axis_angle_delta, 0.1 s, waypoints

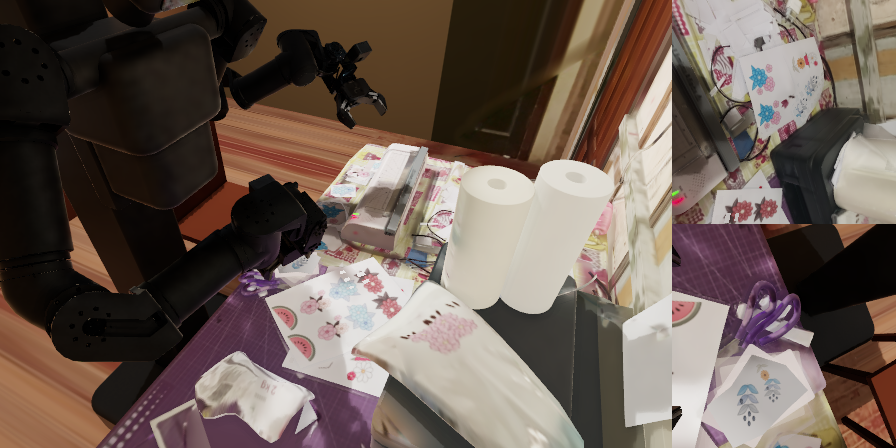R 236 -2 124, -32 14 -94, 41 91 0, 92. L 252 435 254, 74 -31 -59, -40 -92 -1, 107. Camera 597 -502 754, -33 69 -65, 90 43 -1

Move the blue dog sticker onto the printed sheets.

right position: -1.2 4.4 -1.2; rotation: -0.05 -0.24 0.97 18.2; gripper: 9.1
